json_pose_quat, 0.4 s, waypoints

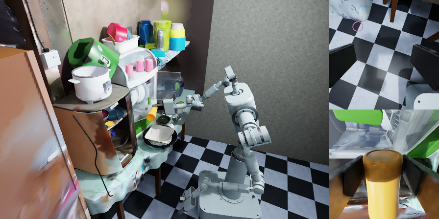R 741 -129 339, 99 6 -15, -15 -9 -99, 58. L 460 406 -212, 51 1 -86, -1 -100 -2, 88. Base. Camera 461 1327 1238, 11 -85 -52, -99 -13 0
{"right": {"position": [0.741, -0.129, 0.339], "rotation": [0.455, -0.574, 0.497, -0.466], "gripper": 0.058}, "left": {"position": [0.460, 0.406, -0.212], "rotation": [0.008, -0.965, 0.009, -0.262], "gripper": 0.088}, "base": [0.000, 0.000, 0.000]}

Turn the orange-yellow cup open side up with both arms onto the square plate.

{"right": {"position": [0.746, -0.143, 0.341], "rotation": [0.473, -0.544, 0.530, -0.447], "gripper": 0.053}, "left": {"rotation": [0.008, -0.965, 0.010, -0.261]}}
